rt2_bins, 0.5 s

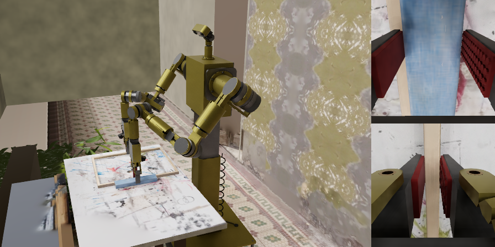R 448 -147 24, -1 -2 -100, 4 -100 2, 12. L 459 214 34, 0 1 -100, -4 100 1, 47. Base. Camera 671 1676 859, -29 -89 -34, -95 31 0

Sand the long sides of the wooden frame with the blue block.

0 128 128 128 128 128 128 255 107 127 128 128 128 128 245 128 128 128
